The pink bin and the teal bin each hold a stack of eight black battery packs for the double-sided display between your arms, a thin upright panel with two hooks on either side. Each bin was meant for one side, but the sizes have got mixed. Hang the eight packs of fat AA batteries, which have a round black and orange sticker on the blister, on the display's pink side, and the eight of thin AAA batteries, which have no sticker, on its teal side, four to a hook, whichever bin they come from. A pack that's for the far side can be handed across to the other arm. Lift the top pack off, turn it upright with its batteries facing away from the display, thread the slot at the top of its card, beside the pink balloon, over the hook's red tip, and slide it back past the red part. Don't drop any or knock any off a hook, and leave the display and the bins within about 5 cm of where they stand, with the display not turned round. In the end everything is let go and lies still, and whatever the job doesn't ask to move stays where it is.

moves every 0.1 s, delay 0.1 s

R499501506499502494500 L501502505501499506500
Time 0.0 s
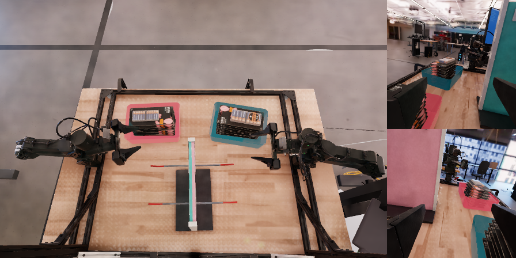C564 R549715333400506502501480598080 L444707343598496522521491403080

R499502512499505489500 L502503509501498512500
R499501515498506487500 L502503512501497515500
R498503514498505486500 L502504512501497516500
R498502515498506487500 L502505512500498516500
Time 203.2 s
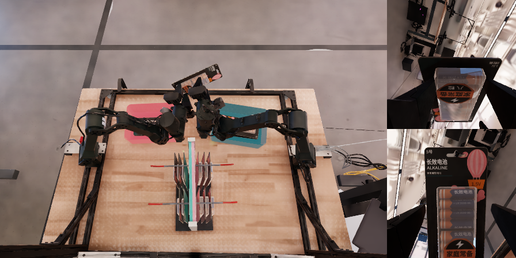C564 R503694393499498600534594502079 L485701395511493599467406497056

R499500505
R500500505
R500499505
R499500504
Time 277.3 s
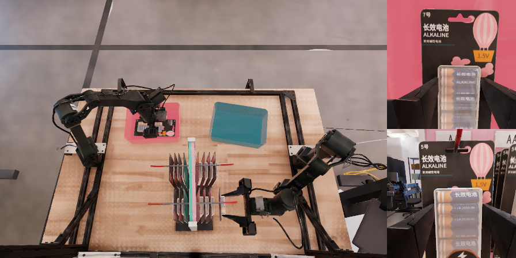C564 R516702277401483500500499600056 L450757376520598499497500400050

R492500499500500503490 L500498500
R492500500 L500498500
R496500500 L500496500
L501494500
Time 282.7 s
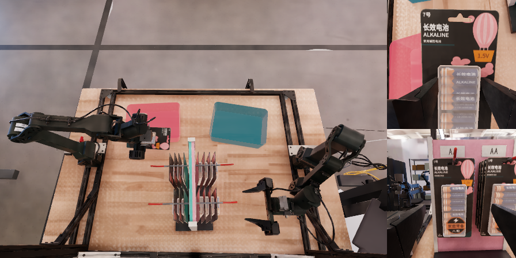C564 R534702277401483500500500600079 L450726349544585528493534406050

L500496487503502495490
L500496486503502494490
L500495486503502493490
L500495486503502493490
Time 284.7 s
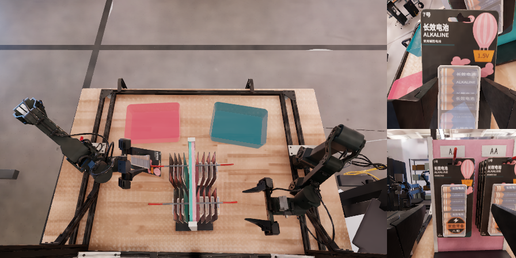C564 R534702277401483500500500600079 L450717322581553525497546411050

L500495486499502493490
L500496486499503493490
L500496487499503493490
L500495486499502493490
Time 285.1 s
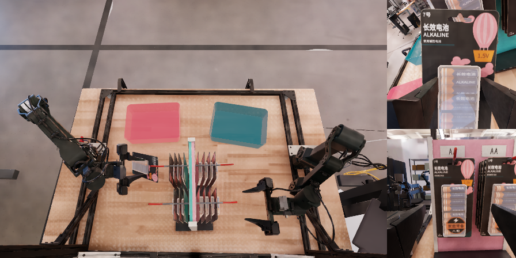C564 R534702277401483500500500600079 L450715315587544521499544410050

L500495486499502493490
L500495486498502493490
L500496486498502493490
L499496486498502493490
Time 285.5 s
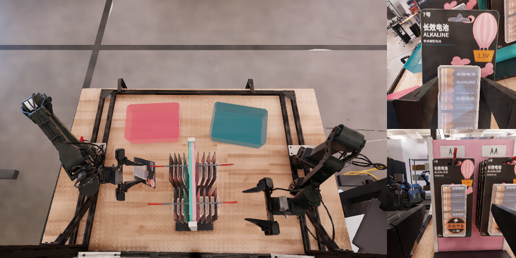C564 R534702277401483500500500600079 L450713309592536517500542409050

L500496487498502494490
L500495487497501494490
L499495487497501494490
L499496486497502495490
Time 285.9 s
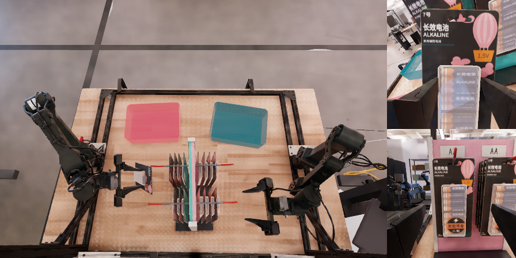C564 R534702277401483500500500600079 L449711304595528514501539408050

L500495485497502495490
L500495486497502495490
L499495486496501494490
L499496486495501495490
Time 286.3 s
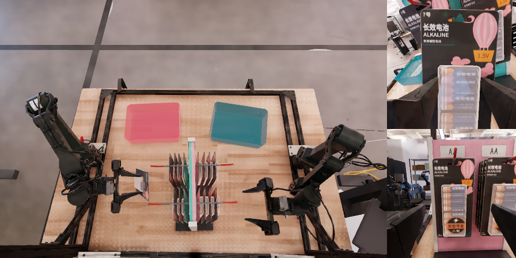C564 R534702277401483500500500600079 L449709299597523510502535406050

L500496487496501495490
L500495487495502495490
L500495486495502495490
L500495486495501496490
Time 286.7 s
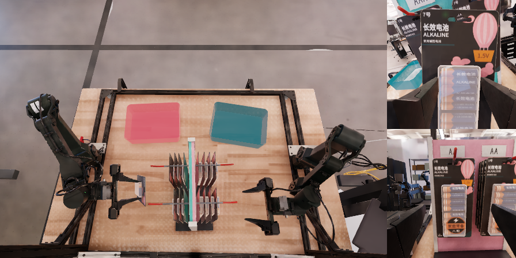C564 R534702277401483500500500600079 L449707293598516507502529404050

L500494486494501496490
L500494486494501496490
L500495487494502496490
L500497492496501497490
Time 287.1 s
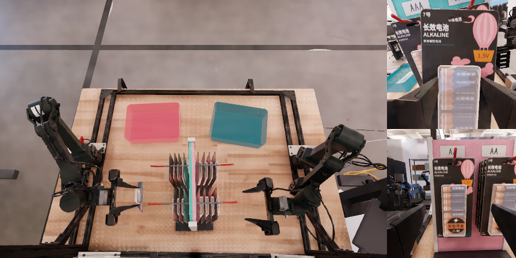C564 R534702277401483500500500600079 L449705287599511504502521402050

L501497493497500497490
L501498492496501498490
L501496491495501497490
L501496491496501497490
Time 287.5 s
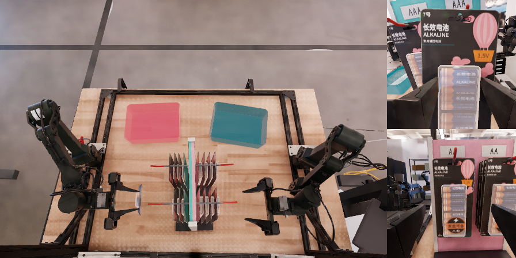C564 R534702277401483500500500600079 L449704283600507502501515401050

L501497493497501498490
L502497494497500498490
L502498494496500498490
L503497495496500498490
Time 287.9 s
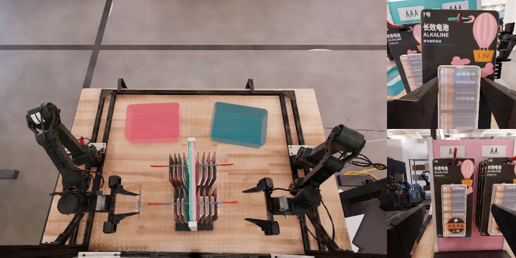C564 R534702277401483500500500600079 L450703280600504501501510400050

L502498496497500499490
L502498496497500499490
L502498495497501498490
L502498495497501498490
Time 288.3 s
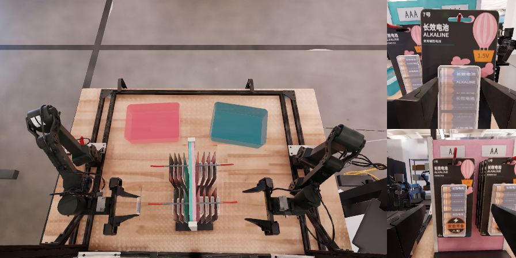C564 R534702277401483500500500600079 L451702279600502501501505400050

L502498496496500498490
L501499497
L502499498
L504500500
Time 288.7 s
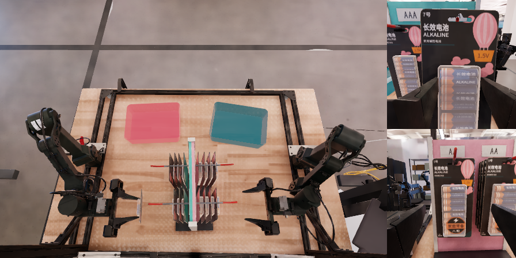C564 R534702277401483500500500600079 L451701277600500501501502400050

L505500500
L504499500
L503499500
L504500500
